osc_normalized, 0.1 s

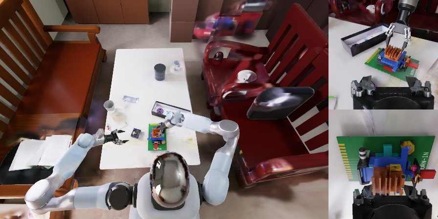R 493 55 109, 2 50 -87, -100 2 -1, 70. L 424 272 211, 36 -71 -60, -89 -45 0, 78. Camera -90 32 1383, 53 -3 -85, -3 -100 2

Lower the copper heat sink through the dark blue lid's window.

[0.003, 0.000, -0.013, 0.000, 0.000, 0.000, 0.43, 0.000, 0.000, 0.000, 0.000, 0.000, 0.000, -0.50]
